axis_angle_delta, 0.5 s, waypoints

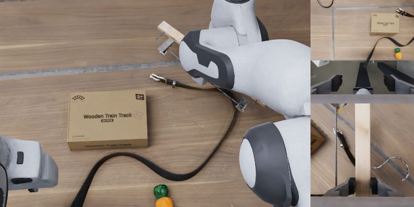R 678 -221 119, 1 0 -100, 68 -73 1, 26. L 331 249 310, 0 0 -100, -1 -100 0, 78. Camera 41 2 1149, 47 -4 -88, -9 -100 0

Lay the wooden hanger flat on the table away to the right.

right position: 4.9 -10.6 -5.1; rotation: 0.03 0.18 -0.98 3.1; gripper: 1.2
